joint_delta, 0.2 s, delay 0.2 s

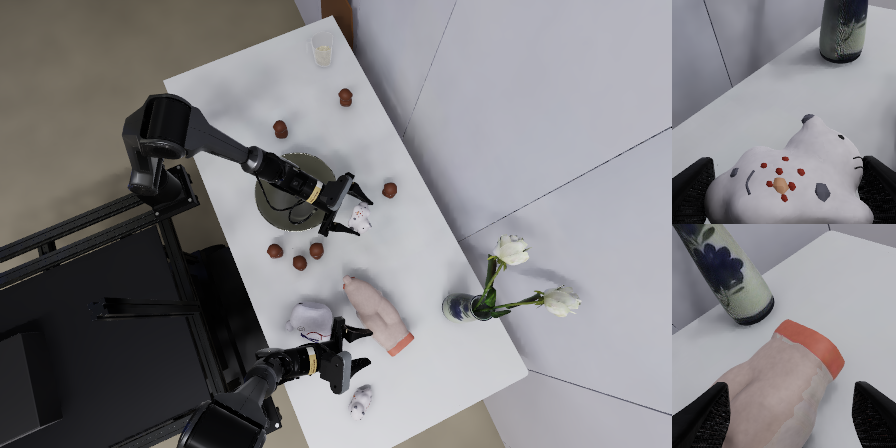R joints 39 99 -13 60 -63 15, 306 -271 109, 87 -26 -42, -43 -82 -38, 64. L joints -28 116 -59 34 -33 -17, 424 6 131, 63 -66 -42, -75 -66 -9, 74. Camera 279 -163 953, 10 21 -97, 91 -41 0

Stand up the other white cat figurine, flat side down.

R487458505279502622499 L548455577624360494460
